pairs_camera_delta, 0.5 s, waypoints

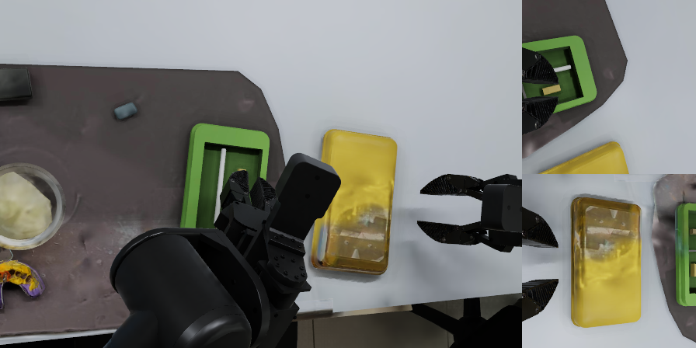R 233 47 888, -60 -1 80, 10 -99 6, 36. L -15 16 812, -7 -44 89, 89 37 25, 14. Camera 858, 27 -3 -96

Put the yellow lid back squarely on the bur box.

R: position x=+0 y=+0 z=+0 rotation rx=+0.0 ry=+0.0 rz=-0.1 grip=+1 | L: position x=+26 y=+1 z=+0 rotation rx=-6.5 ry=-1.0 rz=+19.3 grip=+10
